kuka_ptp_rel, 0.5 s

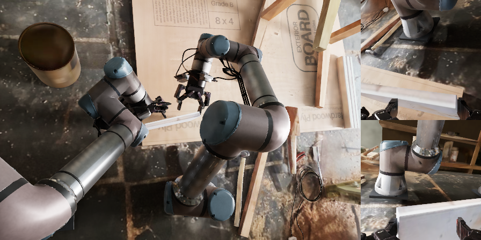R joints 79 -56 90 -53 -87 -8, 362 -225 148, -92 22 -33, 18 97 15, 88. L joints 45 -77 119 -135 -132 -65, 323 -79 157, -43 -50 -75, -41 85 -33, 88. Camera 189 101 1136, 14 -28 -95, -4 -96 28

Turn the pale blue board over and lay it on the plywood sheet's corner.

R: PTP_REL {A1 1.45, A2 3.09, A3 -0.59, A4 2.34, A5 -1.58, A6 1.82}
L: PTP_REL {A1 0.69, A2 1.43, A3 2.66, A4 -3.73, A5 -4.61, A6 -3.10}
L: GRIP(87.3)
